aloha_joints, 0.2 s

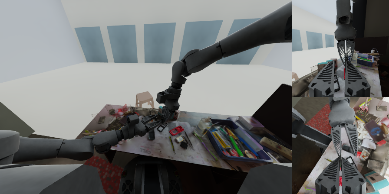R joints 60 -36 -140 -113 56 -20 52, 257 -85 172, -16 21 -97, 92 39 -7, 5. L joints 24 75 103 -126 -42 -30 8, 269 -48 185, 50 -86 -8, -86 -50 0, 44. Base. Camera -119 24 608, 84 1 -54, 0 -100 -2
[0.420, 1.309, 1.799, -2.195, -0.733, -0.517, 0.137, 0.36, 1.046, -0.628, -2.444, -1.979, 0.974, -0.346, 0.913, 0.04, 0.000, 0.000, 0.000]

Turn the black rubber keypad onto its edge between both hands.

[0.422, 1.311, 1.798, -2.198, -0.728, -0.525, 0.146, 0.38, 1.017, -0.679, -2.467, -1.946, 0.955, -0.285, 0.930, 0.00, 0.000, 0.000, 0.000]
